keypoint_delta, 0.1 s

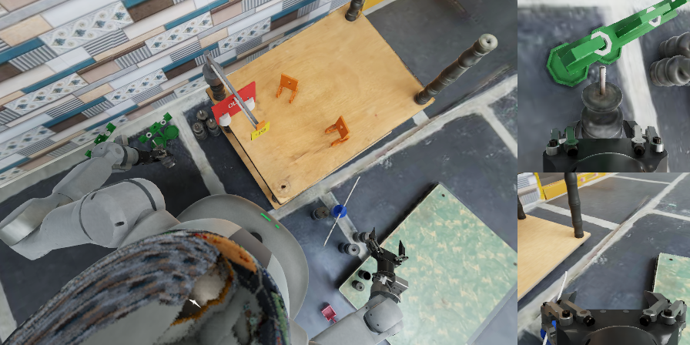R 450 1018 0, 36 57 74, 89 2 -45, 97. L -407 1201 331, 37 90 23, 88 -42 24, 59. Camera 1257, 0 98 21, 100 0 0

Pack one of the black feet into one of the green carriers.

L490500513464516491536482510
